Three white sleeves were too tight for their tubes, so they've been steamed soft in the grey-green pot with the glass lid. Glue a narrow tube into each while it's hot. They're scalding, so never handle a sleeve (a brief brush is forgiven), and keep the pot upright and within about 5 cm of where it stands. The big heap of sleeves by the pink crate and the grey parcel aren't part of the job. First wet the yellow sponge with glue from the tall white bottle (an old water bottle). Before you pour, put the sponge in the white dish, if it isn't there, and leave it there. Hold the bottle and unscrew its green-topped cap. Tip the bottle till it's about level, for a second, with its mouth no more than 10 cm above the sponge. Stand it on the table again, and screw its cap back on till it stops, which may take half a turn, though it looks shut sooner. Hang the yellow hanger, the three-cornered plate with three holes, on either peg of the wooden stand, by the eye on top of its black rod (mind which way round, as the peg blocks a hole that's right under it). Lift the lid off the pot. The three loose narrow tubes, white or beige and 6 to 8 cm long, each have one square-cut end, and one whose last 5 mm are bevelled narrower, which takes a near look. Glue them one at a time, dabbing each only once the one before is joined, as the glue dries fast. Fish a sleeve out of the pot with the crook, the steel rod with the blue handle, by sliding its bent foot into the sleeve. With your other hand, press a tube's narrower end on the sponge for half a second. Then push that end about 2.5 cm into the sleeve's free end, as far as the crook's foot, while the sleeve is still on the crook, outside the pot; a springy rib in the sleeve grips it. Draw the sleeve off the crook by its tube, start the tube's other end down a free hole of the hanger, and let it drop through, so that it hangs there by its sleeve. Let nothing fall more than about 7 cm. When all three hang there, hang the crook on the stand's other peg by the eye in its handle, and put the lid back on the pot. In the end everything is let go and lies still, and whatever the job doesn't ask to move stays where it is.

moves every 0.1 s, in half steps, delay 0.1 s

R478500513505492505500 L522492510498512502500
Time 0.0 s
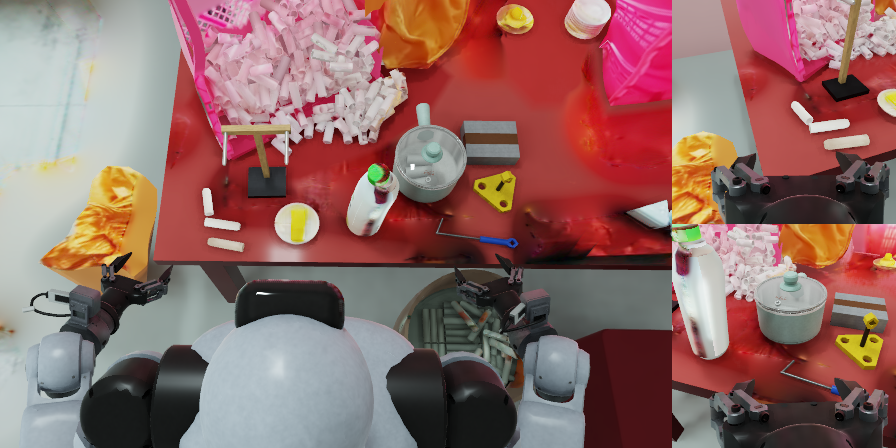C569 R573773339479558578596499527090e569730193 L409775340522561576596501471090e404723194

R457500527510482510500 L546484517495522507500
R424502546518470519500e555522540 L582468532493540514500
R404504558523460524500e568538562 L607458543491552516500e338480615
R394510562524456526500 L616452550493558518493e312450659
R397508566524458528500 L615456544491558518493
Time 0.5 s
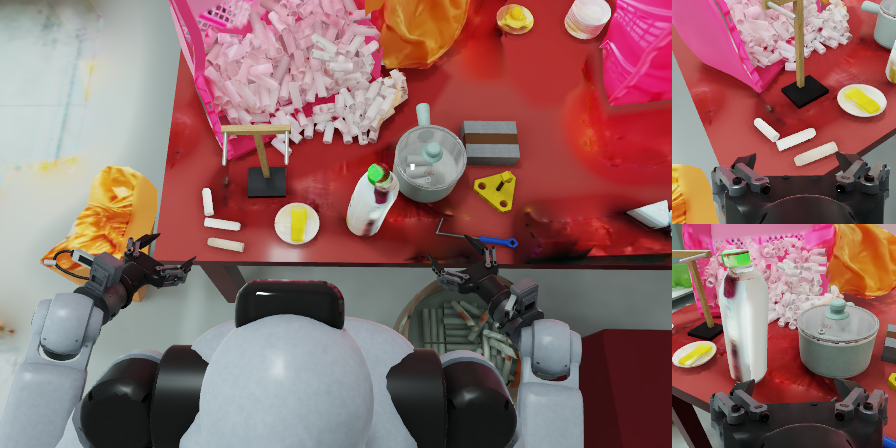C569 R556772349452542577586506550090e578735201 L427769347537568563583506444089e382718212

R410508557519464525500 L613458542493556516492
R425510550516468519500 L607462543493554518500
R446506536513478514500 L603462544495552515495e441304751
R463506528508486511500 L601460547497552515500
R480504512503492505500 L603464546497552513495
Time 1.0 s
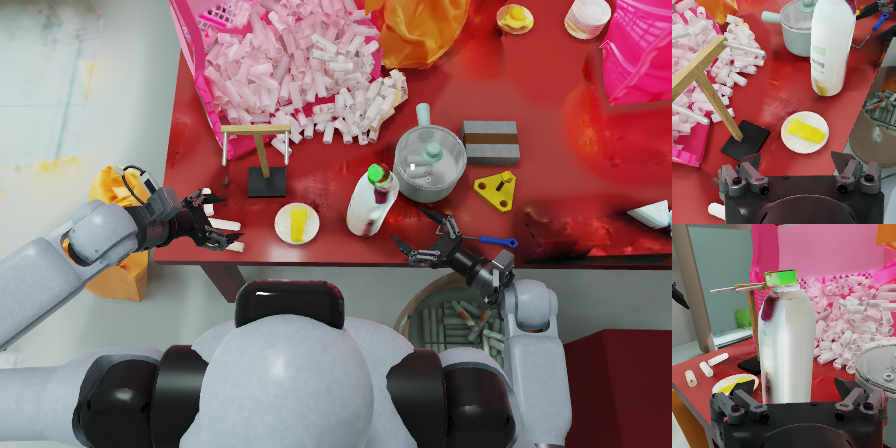C569 R536773360427519565568509573090e587748221 L457758357554576536546509412080e353684267

R495502505 L602464549497550513500e595320693
L606462548496550511495e614356667
L602460549498550509500
L608460547497552505495
L612460547496552503500
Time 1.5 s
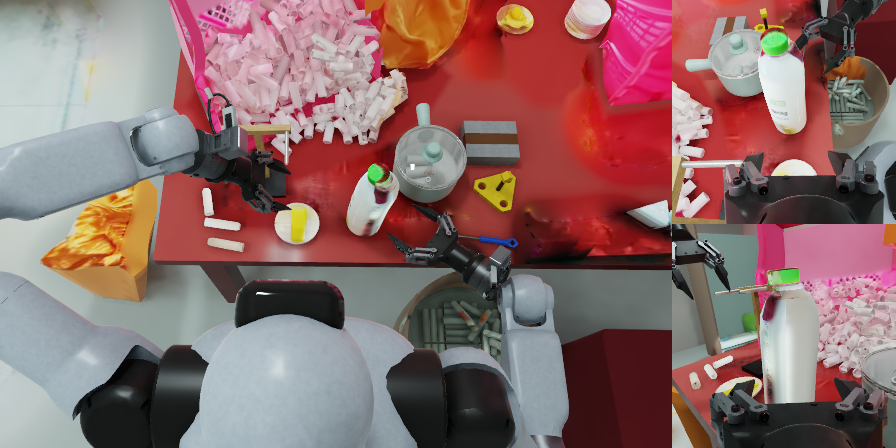C569 R535773362425518564566510575090e587750224 L485748365558581505500507400073e376648312

L614460546496552501500
L614460546496550501500
L601464543496544501500
L590468539498538498500
L562478534498526498495e577530546
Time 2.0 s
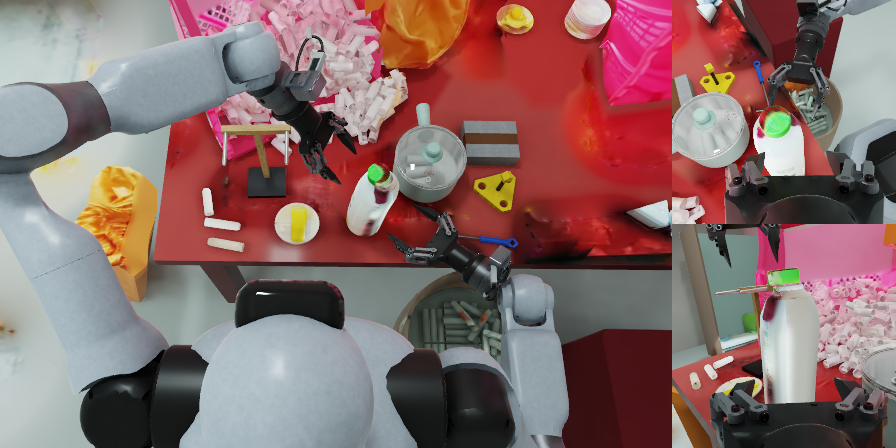C569 R535773362425518564566510575090e587750224 L512738372552581475456501410071e406644335

L544486526500516498495e553528532
L524492516500508498500
L509498506
hold
hold
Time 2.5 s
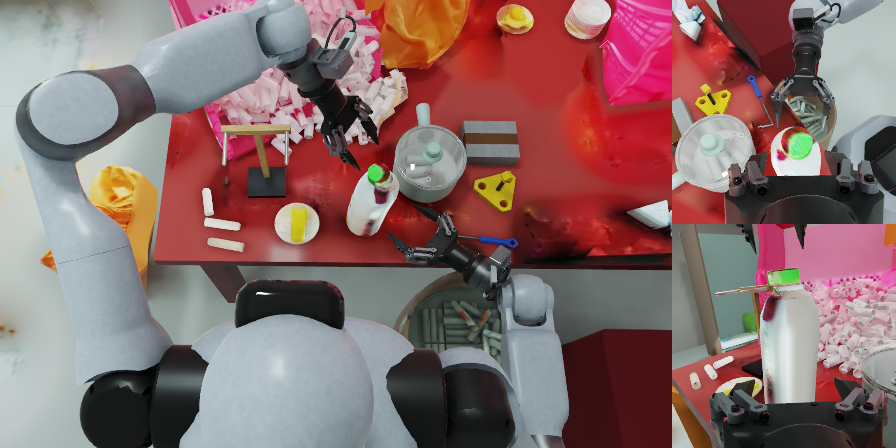C569 R535773362425518564566510575090e587750225 L519736376550581469446501416066e418648341

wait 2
R487502507
R476504513
R462506524
R451508532
R450508537
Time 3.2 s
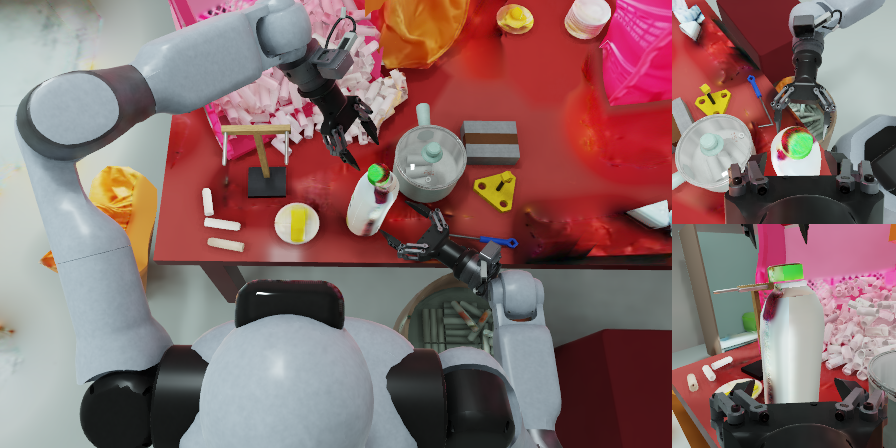C569 R530774365425518564566509575090e586752228 L519736376550581469446501416066e418648341

R455510538
R462510534
R465508530
R476506521
R483504516
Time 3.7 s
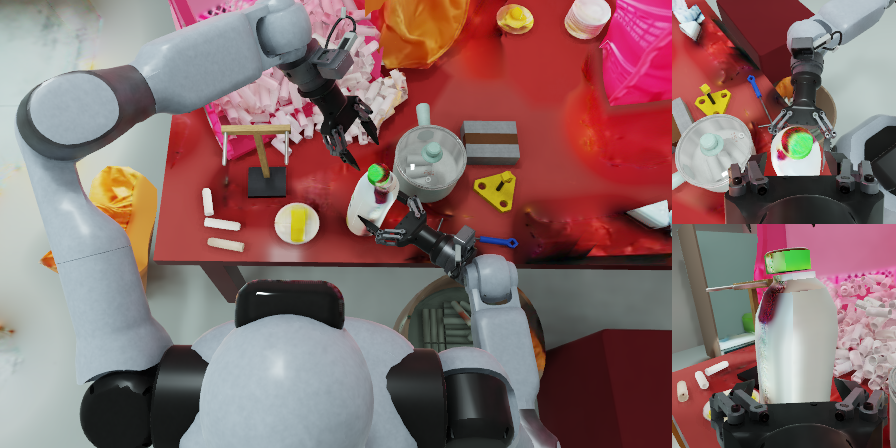C569 R520776373425518564566509575090e582758235 L519736376550581469446501416066e418648341

R493504507500502500460
R496502503500502500460
R500502500500500500460
R500502498500500500460
R500502498498500500460
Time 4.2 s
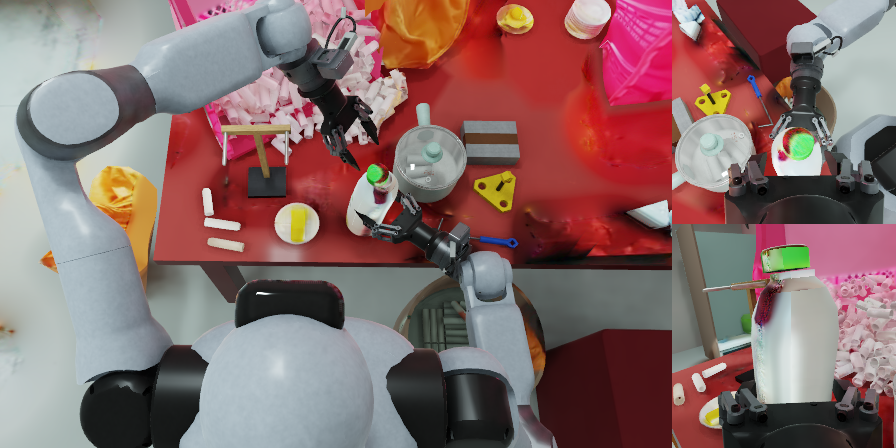C569 R518776375425517564566509575079e581759237 L519736376550581469446501416066e418648341

R500502500498500500460
hold
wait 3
L503506495
L508514490
L517526482
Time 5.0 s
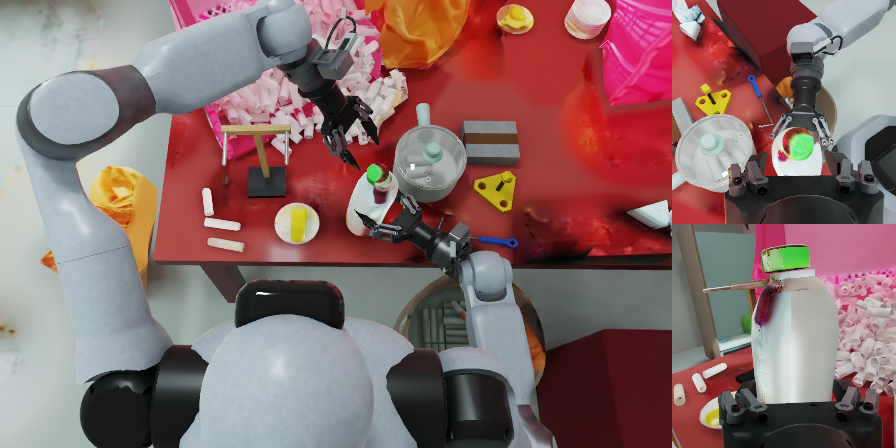C569 R518776375425517564566510575079e581759237 L520736376550581469446501416066e418649341

L520534478
L518536478
L515534483e498526511
L512528487e496526509
L514518489
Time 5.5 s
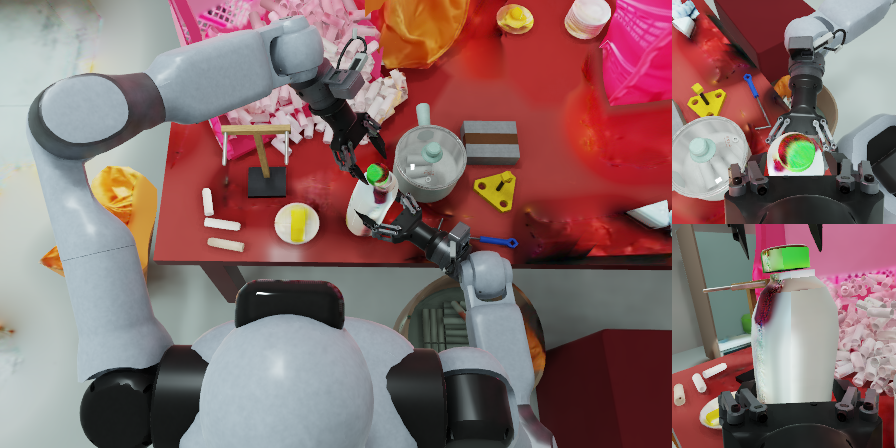C569 R518776375425517564566510575079e581759237 L524744372550581469446501416066e419652343

L507508494500498500460
L502504498500498500460
L500500498500500500460
L500500500500500500460
L500500500500500500460e492512502
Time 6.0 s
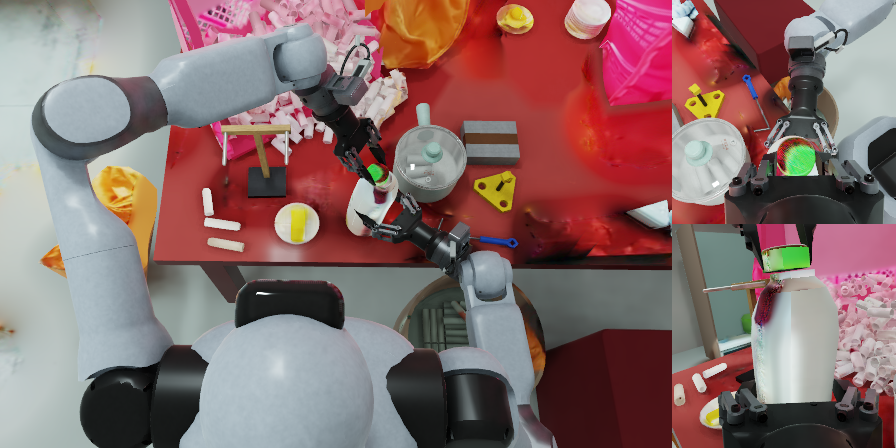C569 R518776375425517564566510575079e581759237 L525746371550581469446501416042e419654344

L500500500500500500460e492512502
hold
hold
L500500500500484500490
L500500502500470500490
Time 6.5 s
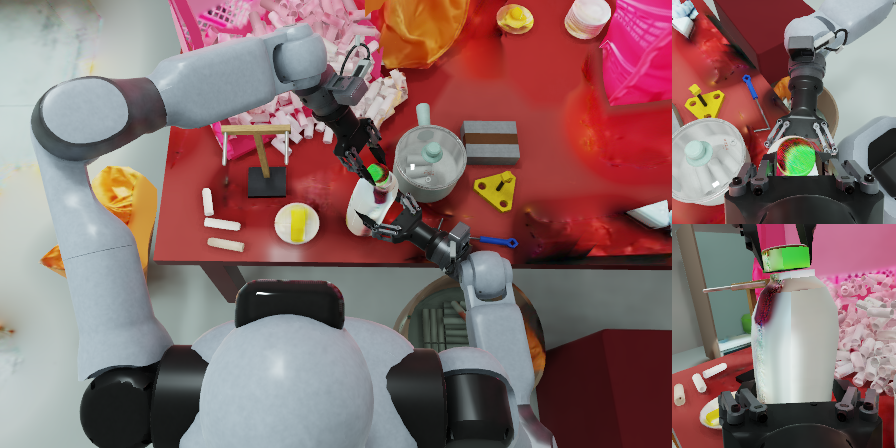C569 R518776375425517564566510575079e581759237 L526746371551581470448501415042e417655344

L500500502500450500490
L500500502500434500490
L498500498502430502490
L495500497502432502490
L495500497502434502490
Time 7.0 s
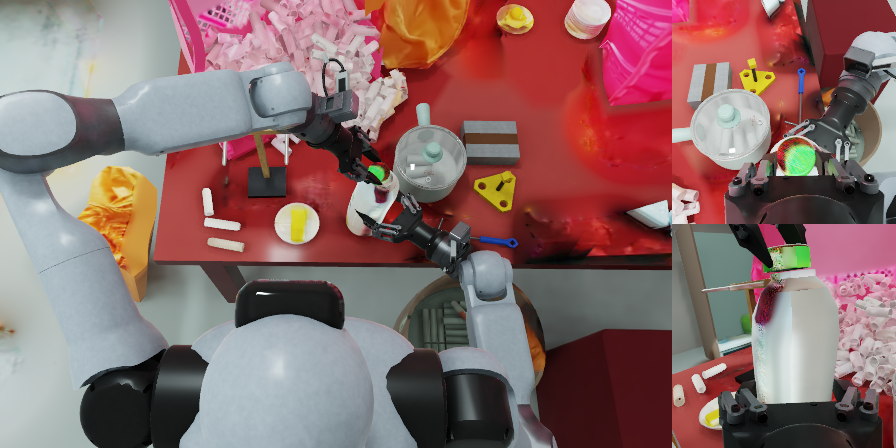C569 R518776375425517564566510574079e581759237 L526746373559581499499500400042e405653339

L497500496502434502490e492484489
L497500496502432502490e522462496
L495500497502434502490
L497498495502434502490
L499496496500434502490e571482520
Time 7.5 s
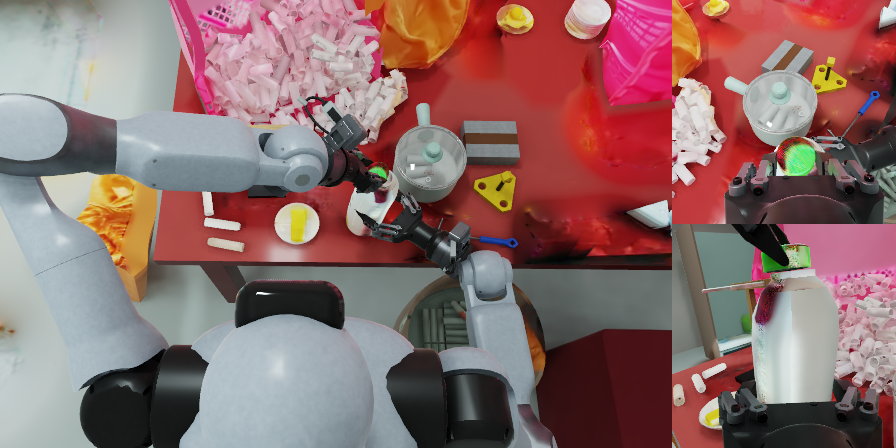C569 R518776375425517564566510575079e581759237 L525746374548581535560499420042e406651338

L499494496500442502490e572492522
L502492498502450502490
L504496497502466500490
L505498497500478500490e523542524
L504498497498490500490e506542519
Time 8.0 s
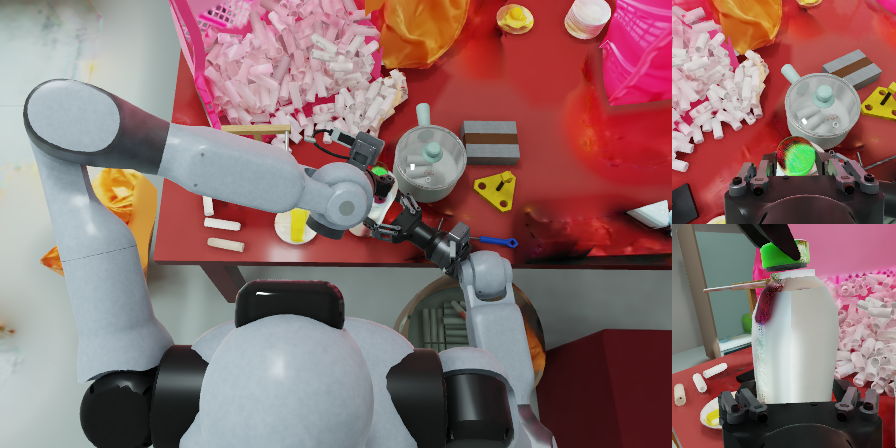C569 R518776375425517564566510575079e581759237 L524745374526581553589501454042e421649342

L505500497
L505498497
L504498497
L504498499
hold
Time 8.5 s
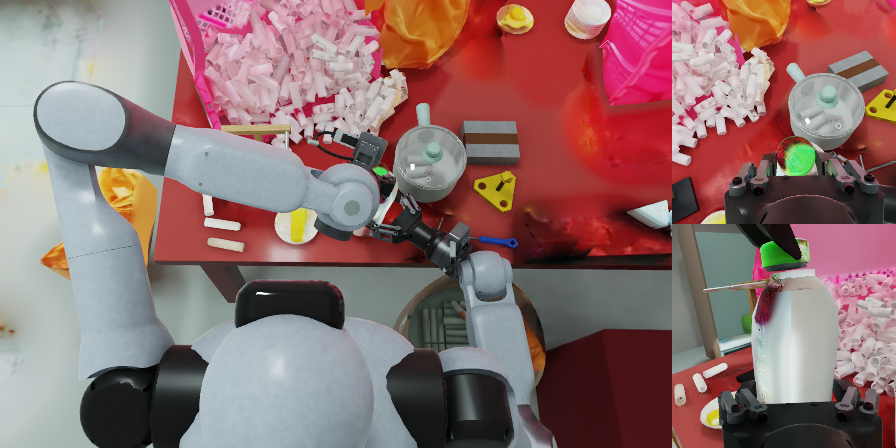C569 R518776375425517564566510575079e581759237 L524745374524581553590501457042e421653344

hold
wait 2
L502486500
L502470500
L499454494e484506499
L494444491e479506498
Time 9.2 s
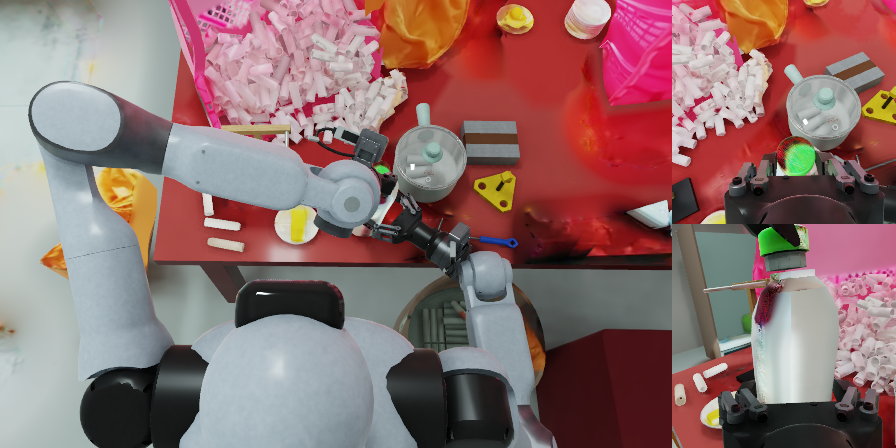C569 R518776374425517564566510575079e581759237 L524741373525581553590501457042e420653344

R500486500 L493448485
R500472500 L491452484
R473458516518500486490 L491462487
R448446533536500474490 L493472493
R424444538545496470490 L493486497e496506501
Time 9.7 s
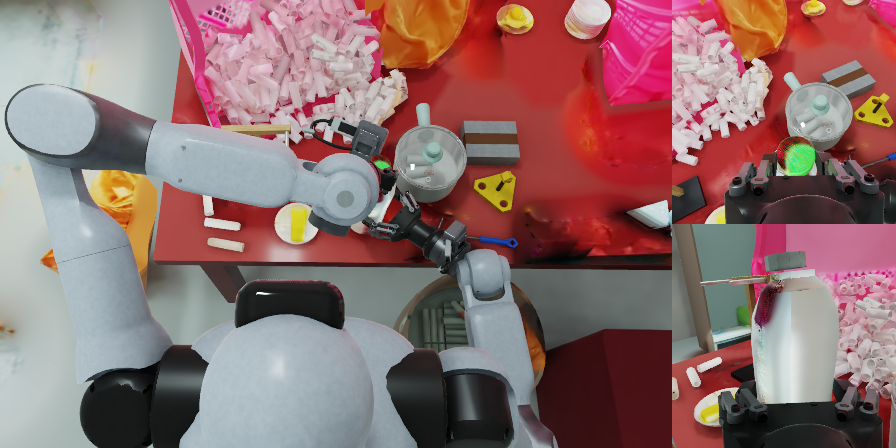C569 R516775376427521566567500574079e581759238 L523730370525581552590500457042e417651342

R424454540548496466490 L494496501e497512505
R435472540548496466490
R444480538549496468490
R457496537546498466490 L496498503
R462500536546498466490 L496500503
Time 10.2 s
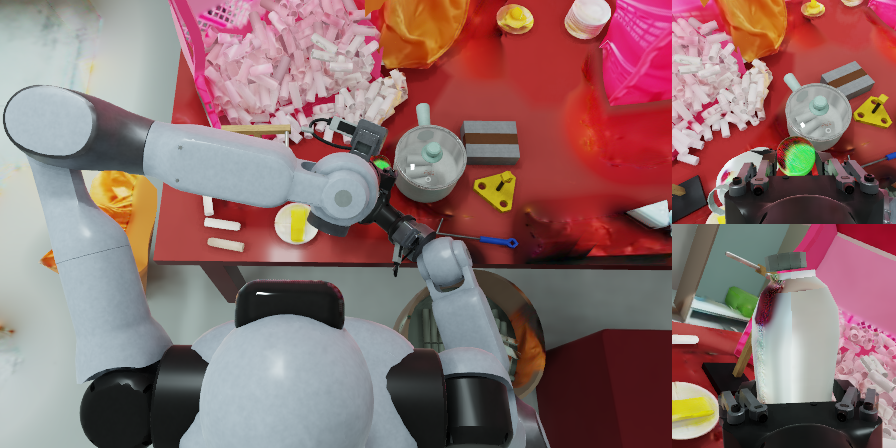C569 R502772386432517572557450565079e579763246 L523729369525581552590500457042e416652342

R474506534546498466490
R482514532546498466490
R496524529544498466490
R504526528544498466490
R509516523544498465490
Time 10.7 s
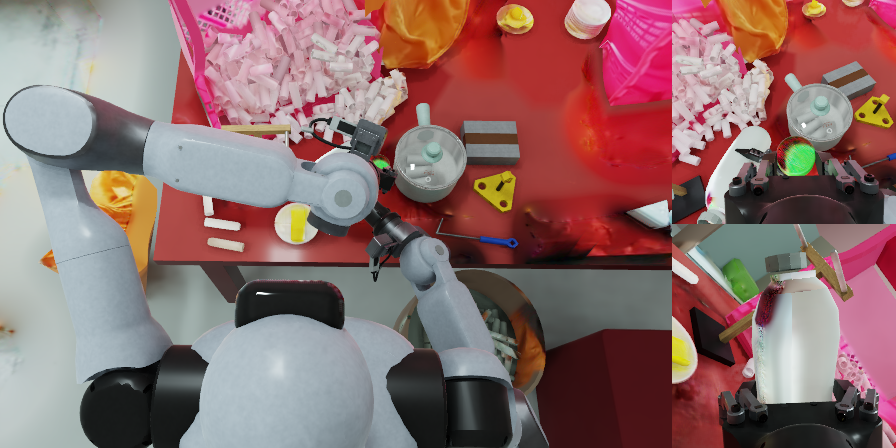C569 R498778394436509577533413537079e578764252 L522729370525581553590500457042e416652342

R506506517544498465490
R502488512541498469490
R500480508534498475490
R500474508525498483490
R499476506518498490490
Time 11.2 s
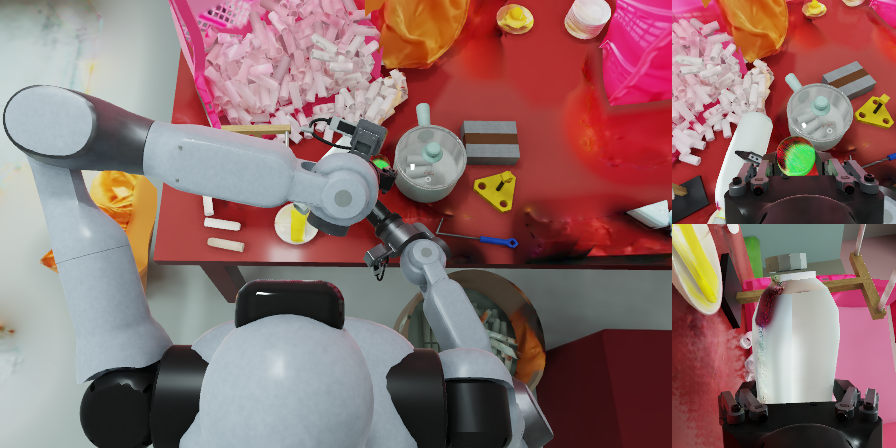C569 R500781397437502578505400506079e580764255 L522729370525581553590501457042e416652342

R499480504511500496490
R499484504
R496482503
R496482503
R496482503
R496482503
R496484503
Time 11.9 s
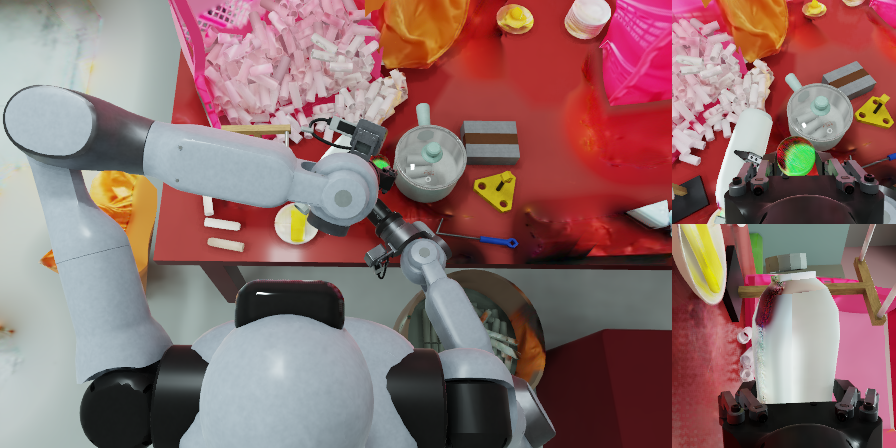C569 R500780398437500578500400501079e581763256 L522729370525581553590501457042e416652342

R498490500
R500494500
hold
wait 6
R498504498489500508490
R498508498481500516490
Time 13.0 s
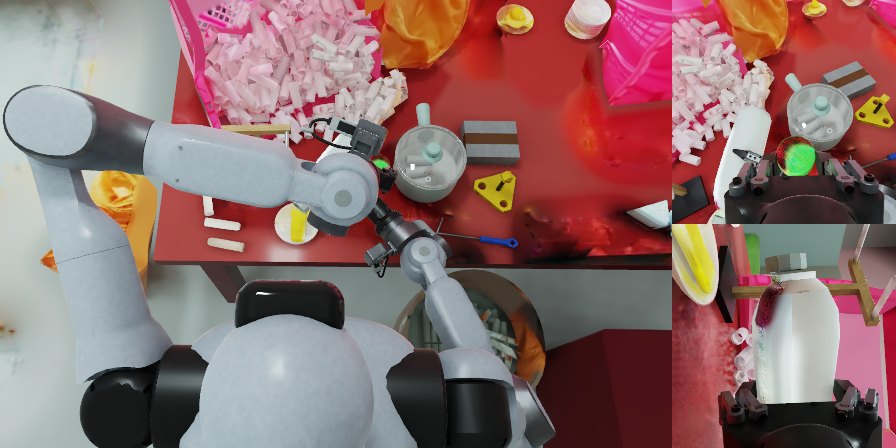C569 R500778398437499578502400501079e580764256 L522729370525581553590501457042e416652342

R494510493469500527490
R494510491460500535490
R489490484459500537490
R488474480458500535490
R489460476459500537490
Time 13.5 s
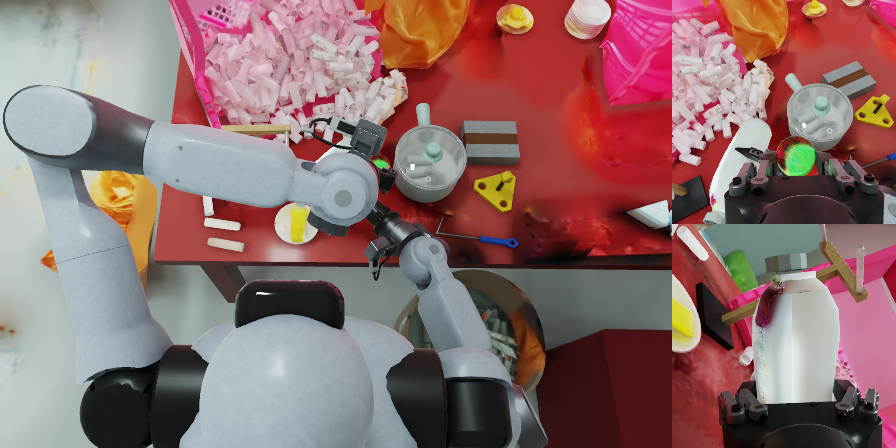C569 R499779396436507577529410533079e577765253 L522729370525581553590501457042e416652342

R493456475459500537490
R502462469459500537490
R511466465459500537490
R523476463459500537490
R531480463459500537490
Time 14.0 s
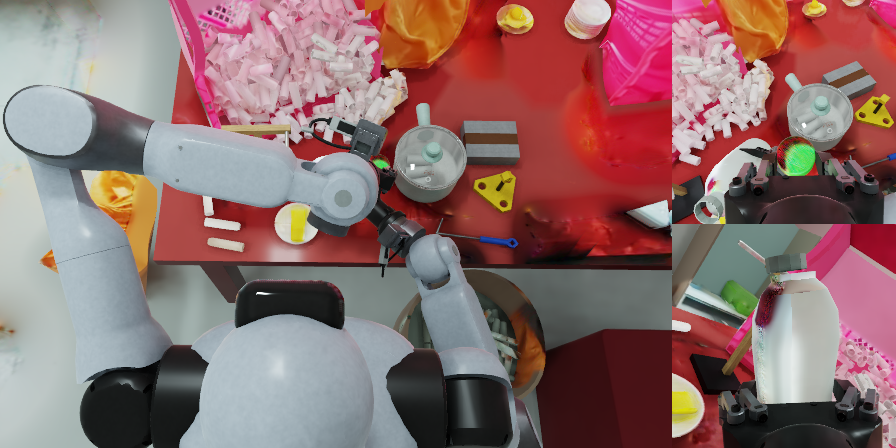C569 R499770388433514573555444562079e576764247 L522729370525581553590501457042e416652342

R545492460456500535490
R553498459457498537490
R565512458457500537490
R575524458454500536490
R559540468466500525490 L503512505
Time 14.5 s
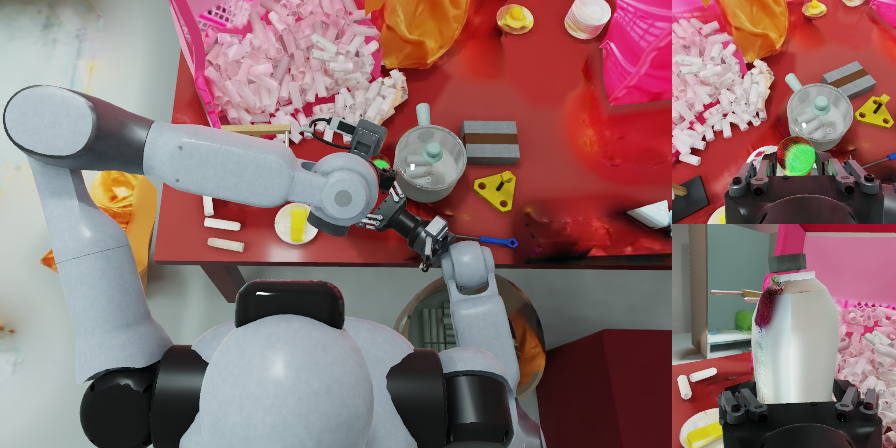C569 R511768378426516566566494575079e578762240 L522729370525581553590501457042e416652343

R539546482480500514490 L506526511
R514540489491500506490 L509536513
R505528495 L509536513
R499514496 L506530511
R497510496 L506526509
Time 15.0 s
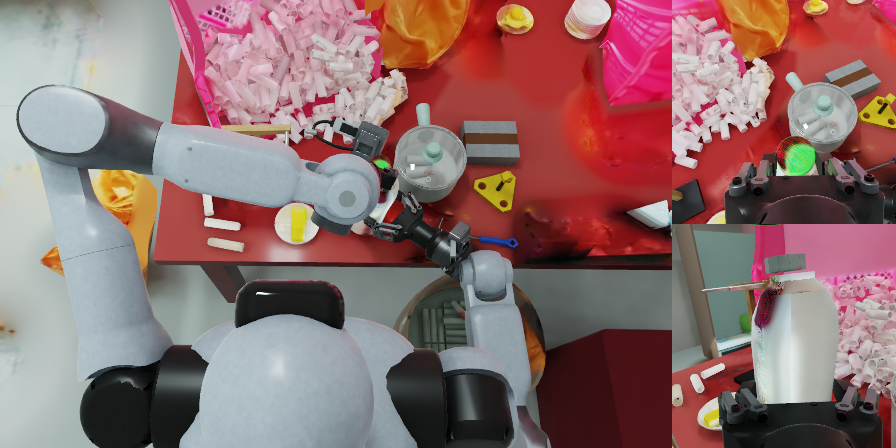C569 R518776375426518564566509574079e579760237 L523735373525581553590501457042e417655344

R495506495 L505514505e504520507
R495506495 L504506501e501514506
R495506495
R495506495
R497506496
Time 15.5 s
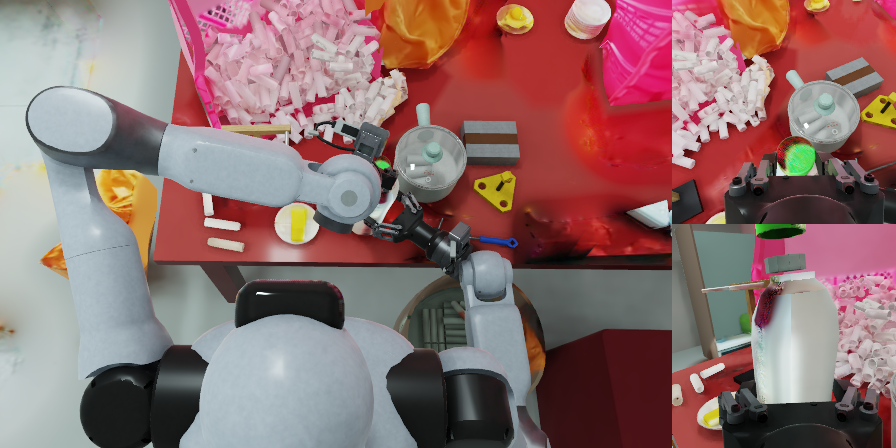C569 R518776375425517564566509574079e579760237 L524738374525581553590501457042e418658345

R497506496
R499506496
R500504498
R500504498 L500504498
R500504498 L498510498
R500504498 L498512498
R500504498 L496514499
R500504498 L498512498
L498514498
L498514498
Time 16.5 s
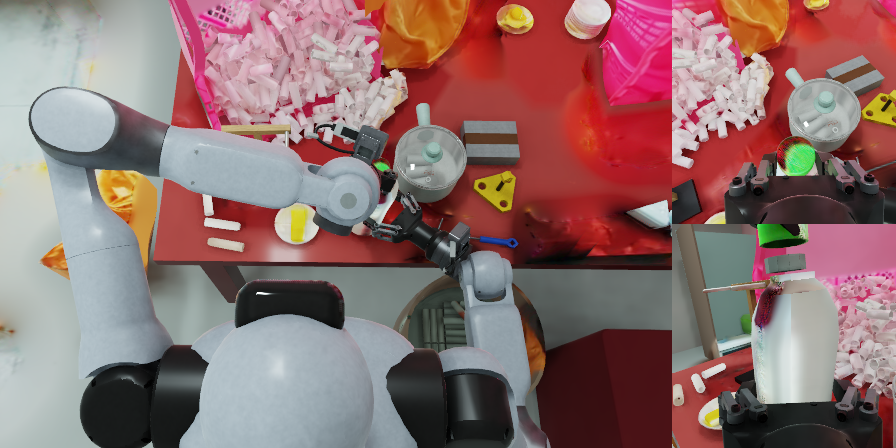C569 R518776375425517564566509575079e579760237 L524740374525581553590501457042e418659346

L498514498
L500514498
L500514498
L500514498
L498514500
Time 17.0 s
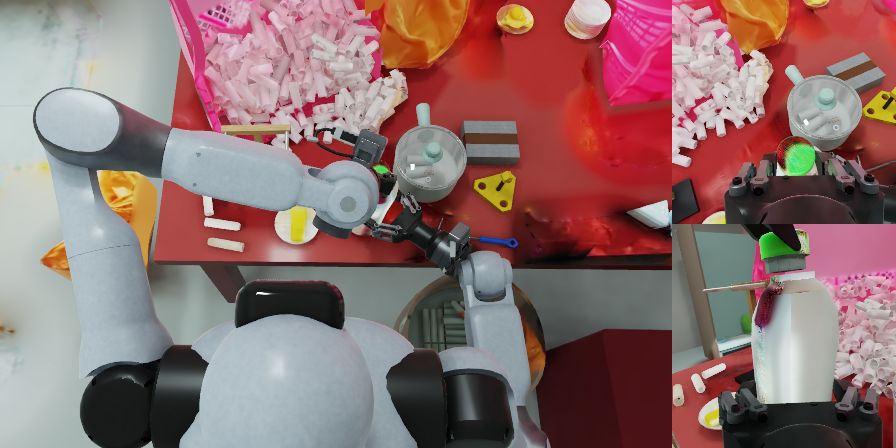C569 R518776375425517564566509575079e579760237 L524743374525581553590500457042e418661346

L498510500
L498504500
hold
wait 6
L500502500502514500490
L502504500500530500490
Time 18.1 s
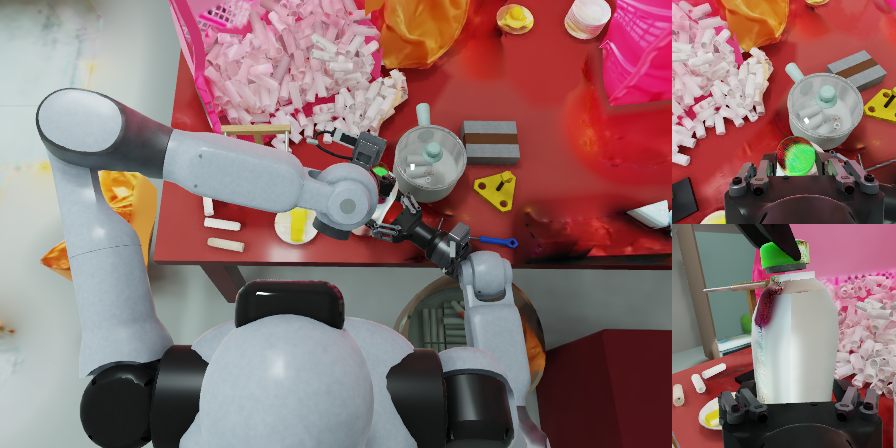C569 R518776375425517564566509575079e579760237 L524745374526581553589501455042e417662346

L500504498500552500490
L502502498500566500490
L500502498498570498490
L500504498498570498490
L498502498498570498490e469478478
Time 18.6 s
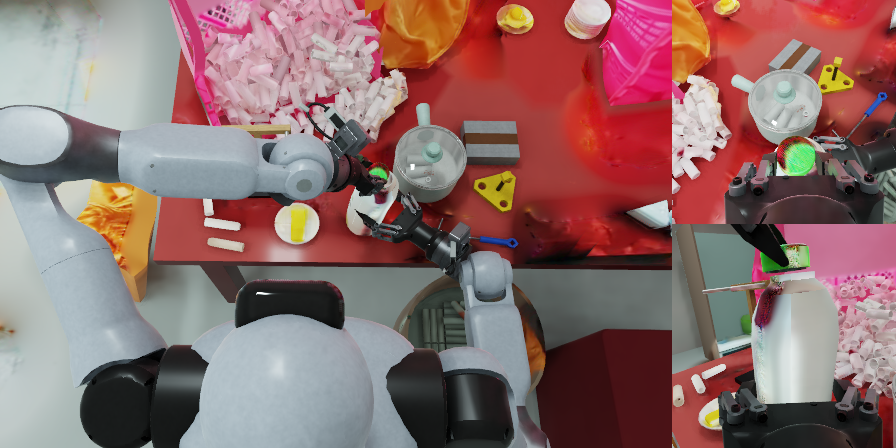C569 R518776375425517564566509574079e579760237 L525746373549581532553502415042e401663340

L498500498496568501490e497452484
L496498499498574502490e522444496
L496500499498580502490
L496500499498582500490
L496498501498582500490e575480526
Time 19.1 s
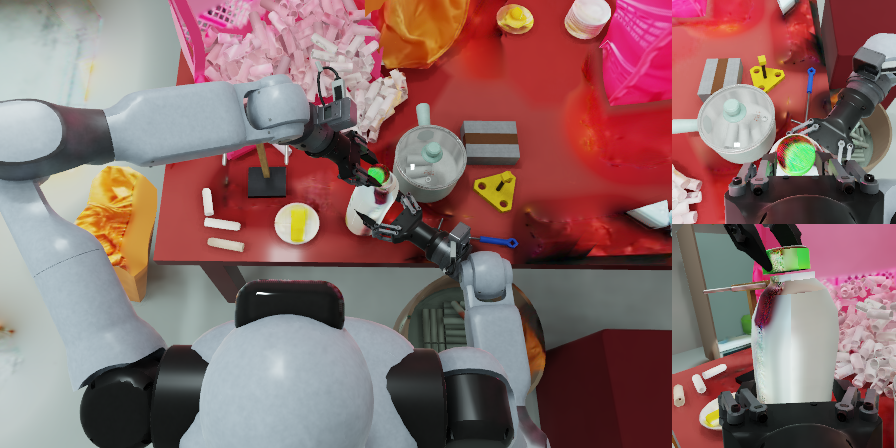C569 R518776375425517564566509575079e579760237 L525746371559581497493501400042e402658339

R500504502 L497498505498564502490e573492526
R502504502 L499498506500548502490
R503504504 L503498505500536500490
R505504503 L503498504500528498490
R505504503 L503496504500520498490
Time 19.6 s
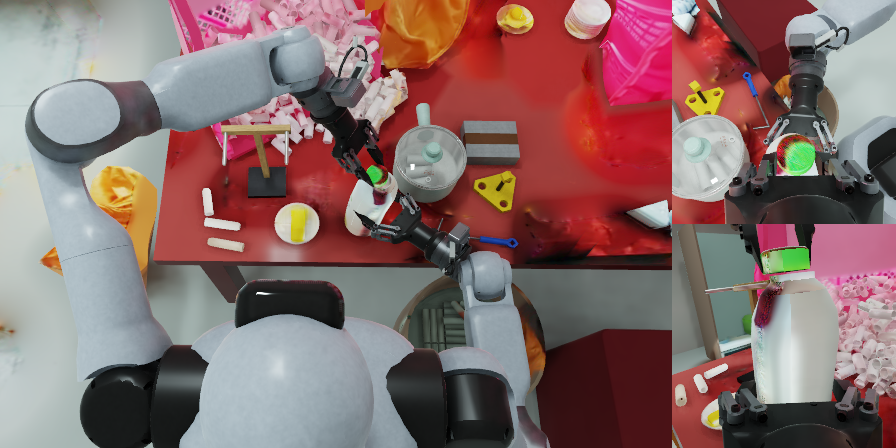C569 R518776374425517564566509575079e578760237 L524746371549581469446500416042e416657344

R502504502 L502496502500518500490
R502504502 L504498501500510500490
R504502501 L504496501e501510504
R504502501 L504496499
R502502502 L506496499
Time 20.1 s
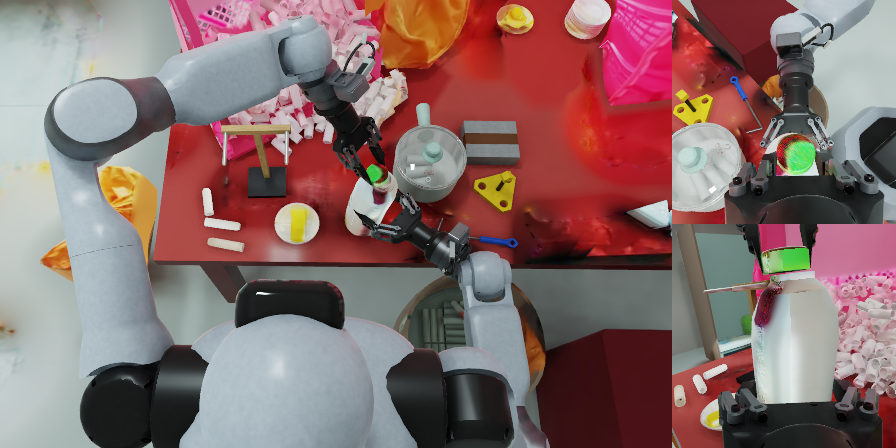C569 R518776375425517564566510575079e578760237 L524746371546581464438500422042e420659346

R502502502 L504496499
R504502501 L504496499
R504502501 L504498499
R502502502 L504498499
R502502502 L504498499
R502502502 L504498499500500500521
R502502502 L504496499500500500521
R502502502500500498514 L502498500500500500518
R502502502500500498511 L496502503500500500506
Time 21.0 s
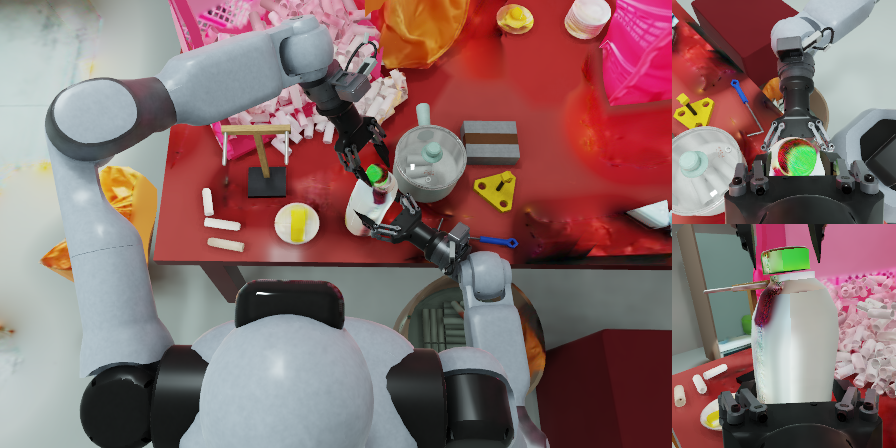C569 R518776375425517564566510575079e578760237 L525745370546581464438501422058e420659346

R504502501500500498510 L482478514
R505494503 L468452525
R515490493 L468444531
R527488482 L477452525
R544488466 L488476511
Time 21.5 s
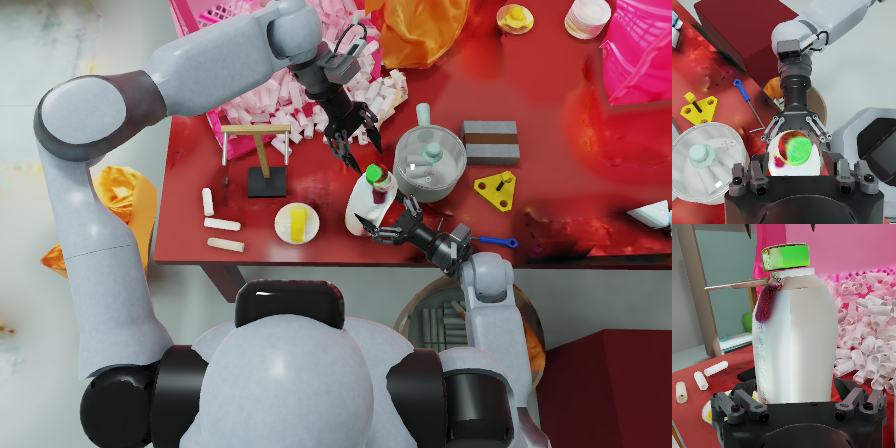C569 R519777373425518564566510575089e579759235 L520738374546581463438500422061e418657345

R556486456 L495490505
R554486456
R547488462
R534490475
R525492483
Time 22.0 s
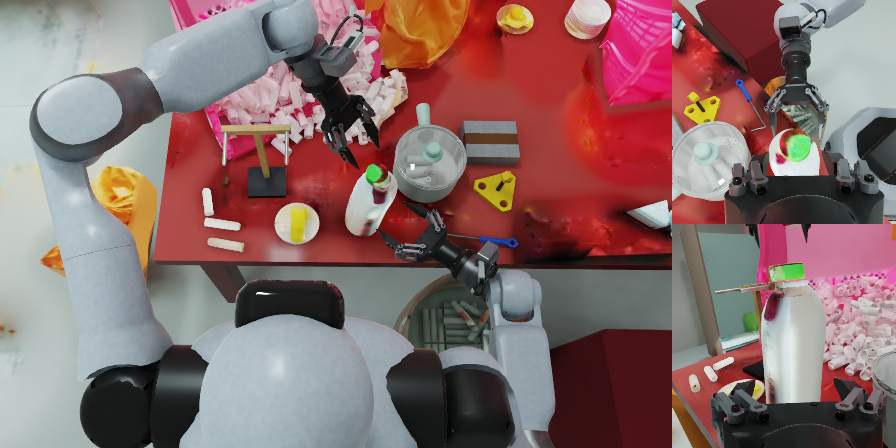C569 R530774363425518564566510575089e583754226 L519736375546581464438501422061e418656344

R513494491
R506496499
R502496502
R502496502
R502496502
R502496502
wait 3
R522504508500502500500
R544510514500506498500
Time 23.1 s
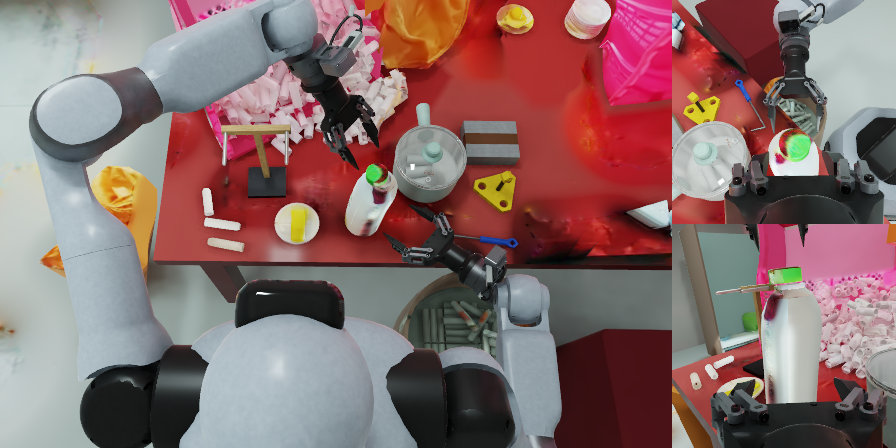C569 R533773362425518564566510575089e584752225 L519736375546581464438501422061e418656344

R581522524499510496487
R602528530501512496487
R617534535501516494481
R615534534499516494488
R615532532497514495484
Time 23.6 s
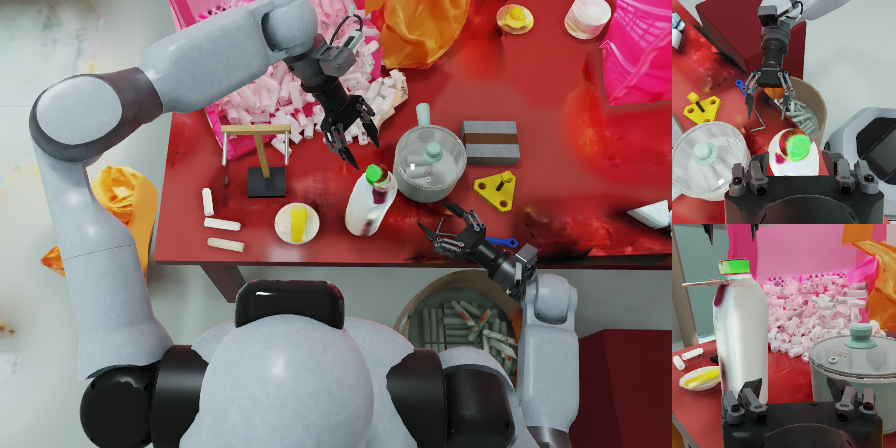C569 R555779368432520571573506568072e587752228 L519736375546581464438501422061e417656344

R615530534499514494489
R615530534499514494484
R615532532499514494489
R615532534499516494484
R615532534499516496489
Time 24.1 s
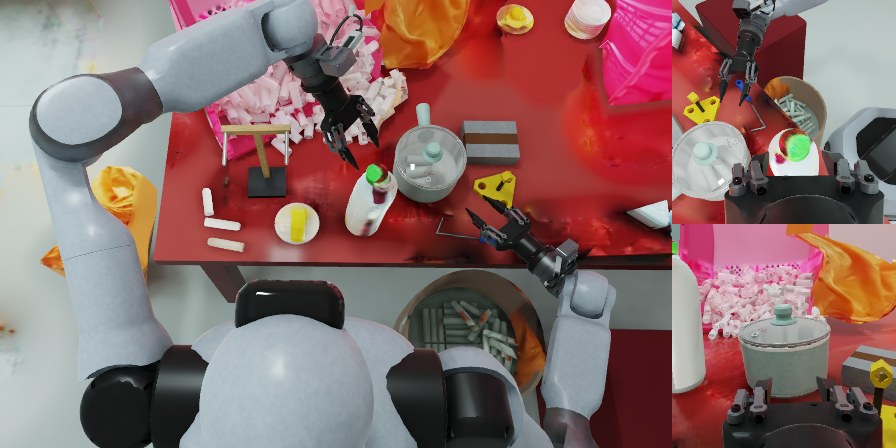C569 R583785376442524578580503559050e593751236 L519736375546581464438501422061e417656344

R602528528499512496487
R589526525499512496491
R563520518499508496492
R543516510498506498495
R521510504
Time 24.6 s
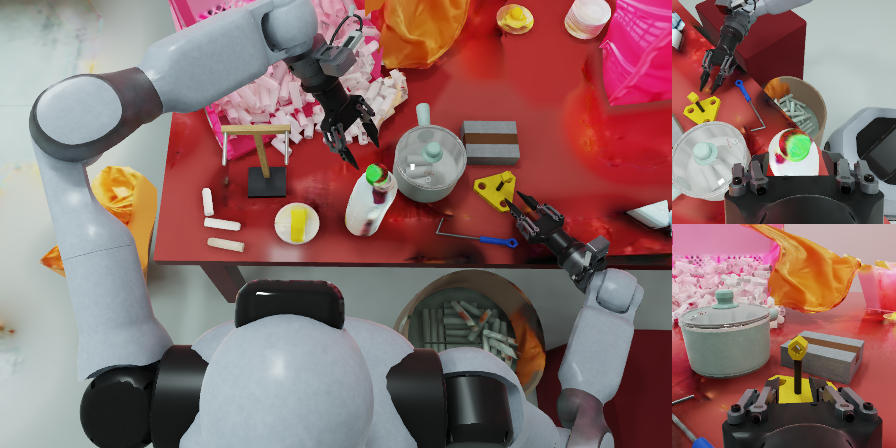C569 R605791383450526583586500551033e597751245 L519736375546581464438501422061e417656344

R506506501
hold
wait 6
R490504512
R482506524
R471508539
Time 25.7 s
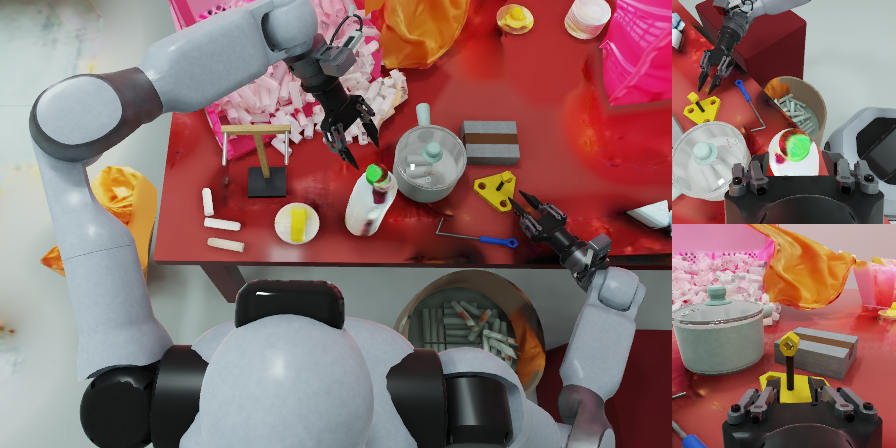C569 R605792384451526583586500551032e597751246 L519736375546581464438501422061e417656344

R466512546
R472510541
R480508531
R491506516500500500468
R495502505500498500468
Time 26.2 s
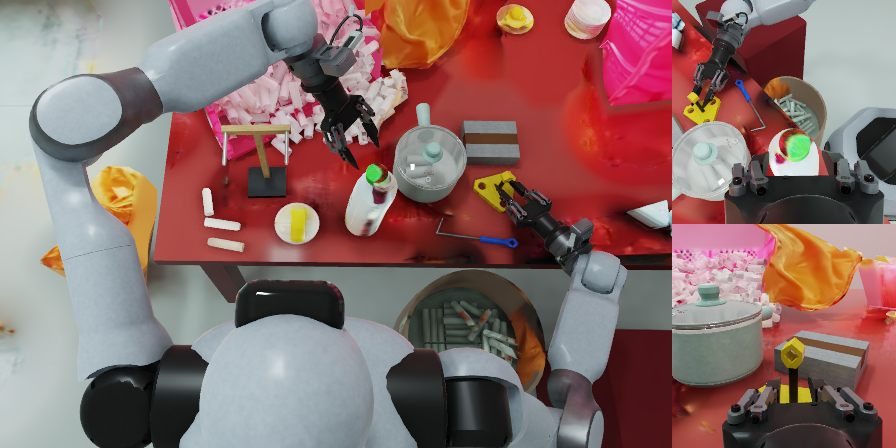C569 R598794393451526583586500551022e596754253 L519736375546581464438501422061e417656344

R500500500500500500478
R500500500500500500490
R500500500500500500490
R500500500500500500490
R498500500
hold
R500482500 L477492499505496497500
R500464500 L454484497509492494500
R497424495 L417472492517486492500
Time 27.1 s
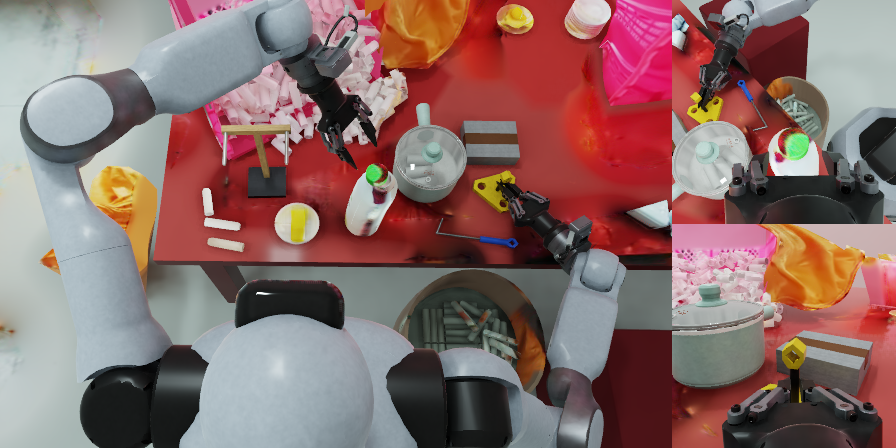C569 R598793393450527582586501552011e596753252 L516734376549581466439504421061e412655341

R490396490 L397468484520482490500
R477376478499502496490 L384462481522482487500
R467372470497502495490 L385464477522482487500
R458366466497500495490 L387462478522482487494
R460366465497502495490 L388462480522482487494
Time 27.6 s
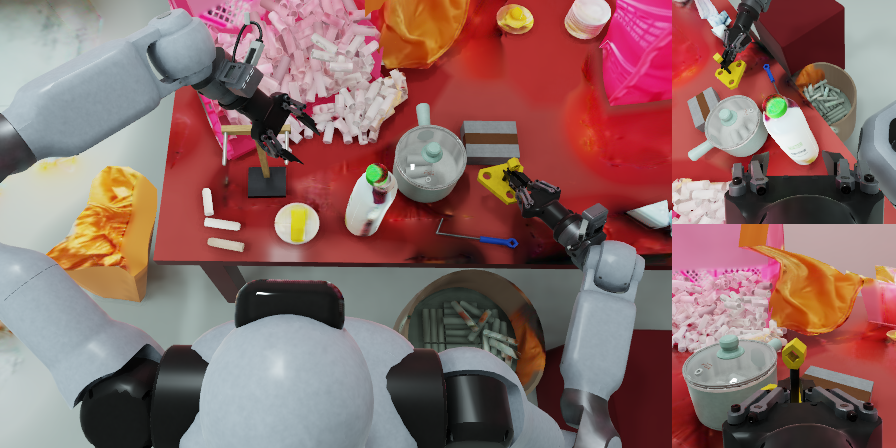C569 R594768388452530582587502550011e599748242 L489725375561579491455525414061e379653319

R451370469 L390462484524482487494
R442374475499500494490 L390462484524482487500
R420388488499502494490 L390464484524484487500
R404398499501502494490e524478509 L389468486522484487500
R382422512e548454515 L391502494520498500495
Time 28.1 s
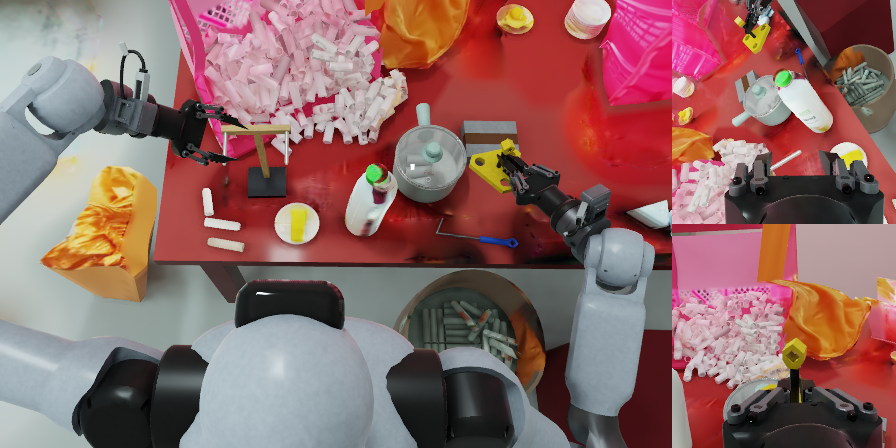C569 R580739383456535583589501546011e602744238 L460715372569571518473547416055e356666288

R373448520499498496490 L394532501520510510495
R366470525497500496490 L421574512513526524494
R365470530e560440575 L443602520505536534500
R363474530e551450598 L465620519499542543500
R368472531502498498490 L470624522499542543500
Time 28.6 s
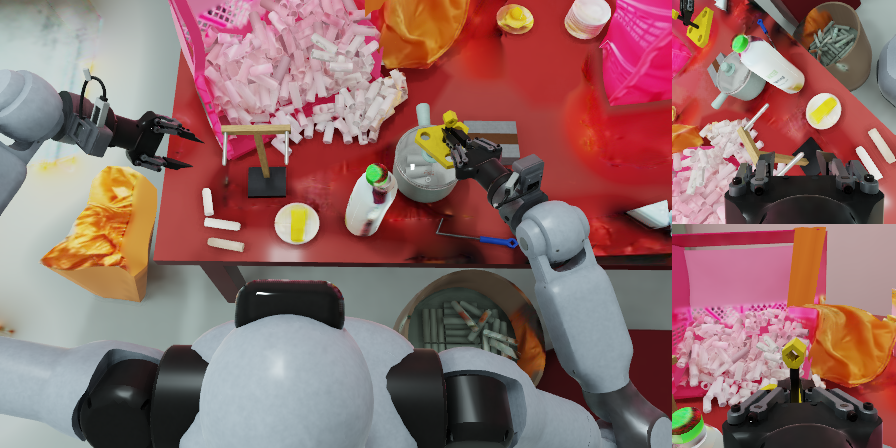C569 R550728390459536584590500544011e615732250 L440730374559580514448550431048e354672283

R365474528502500498490 L476624521499544543500
R360476525e497488647 L473626520499542543500
R360498504502498498490e475508628 L475624519499544543500
R367518488 L475624519496544542500
R377548456502498500490 L479608517497538537495
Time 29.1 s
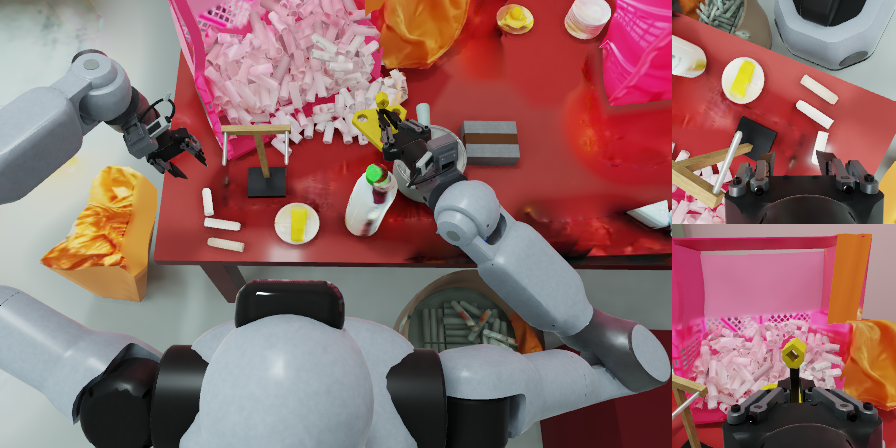C569 R519725396462537585591498542011e615731280 L432761380526597498411522460048e366663307

R400564439e464538522 L482594514499532533495
R418586419500500500490e485520495 L489568508499524523495
R432590416 L495550503497518515500
R423596424500502502490 L495524503500508508500
R416596440503508505490 L500510500
